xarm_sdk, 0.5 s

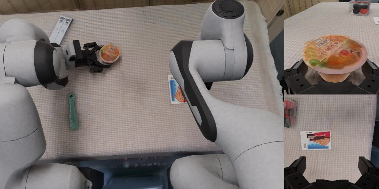R 322 -255 296, -3 -2 -100, -100 0 3, 85. L 556 89 28, 22 -91 -34, -97 -23 0, 85. Camera -24 -49 1087, 34 -1 -94, -5 -100 -1
right.set_servo_cartesian([322.0, -255.2, 296.2, 178.0, -1.0, -90.2])
right.set_gripper_position(849)
left.set_servo_cartesian([555.9, 89.3, 27.9, -179.2, -70.2, -77.2])
left.set_gripper_position(850)

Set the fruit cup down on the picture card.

left.set_servo_cartesian([558.3, 81.6, 22.5, -179.5, -68.2, -76.8])
